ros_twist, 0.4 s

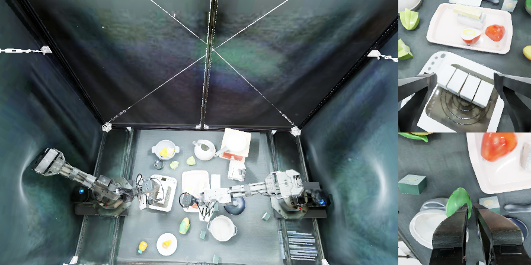R -71 -24 88, -12 -1 -99, 98 -16 -12, 4. L 10 221 129, 20 -72 -66, -97 -26 -1, 65. Camera -227 52 1259, 45 -3 -89, 1 -100 3

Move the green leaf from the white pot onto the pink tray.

right_twist: {linear: {x: 0.095, y: 0.059, z: -0.013}, angular: {x: 0.02, y: 0.04, z: -0.22}}
right_gripper: {position: 0.000}
left_twist: {linear: {x: 0.000, y: 0.000, z: 0.000}, angular: {x: 0.00, y: 0.00, z: 0.00}}
left_gripper: {position: 0.065}
